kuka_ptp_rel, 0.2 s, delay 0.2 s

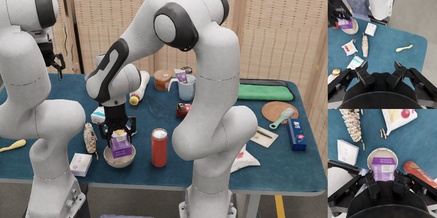R joints 34 5 20 -146 10 135 -24, 202 76 100, -27 -13 -95, 44 -90 -1, 58. L joints 12 -11 7 -139 2 112 134, 368 379 241, -26 -8 -96, -31 95 0, 85. Camera -871 -207 1088, 79 9 -61, 11 -99 0

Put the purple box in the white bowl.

R: PTP_REL {A1 0.04, A2 0.76, A3 -0.04, A4 0.03, A5 -0.25, A6 0.68, A7 0.16}
R: GRIP(17.7)
L: GRIP(84.6)
